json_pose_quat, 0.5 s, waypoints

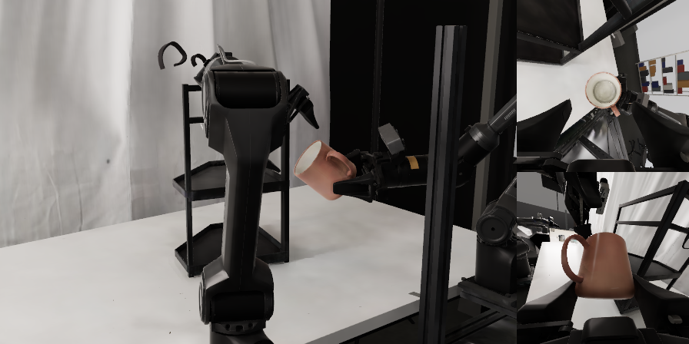R 200 -69 213, 54 84 -7, 83 -52 22, 82. L 212 29 287, 13 -78 -61, -28 -62 73, 100. Camera -683 754 520, 79 -57 -24, -59 -81 0
{"right": {"position": [0.200, -0.069, 0.213], "rotation": [0.258, -0.598, -0.419, -0.632], "gripper": 0.082}, "left": {"position": [0.212, 0.029, 0.287], "rotation": [0.425, 0.892, -0.100, 0.119], "gripper": 0.100}}

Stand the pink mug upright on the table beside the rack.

{"right": {"position": [0.200, -0.062, 0.230], "rotation": [0.267, -0.573, -0.418, -0.653], "gripper": 0.066}, "left": {"position": [0.209, 0.020, 0.291], "rotation": [0.435, 0.888, -0.106, 0.103]}}
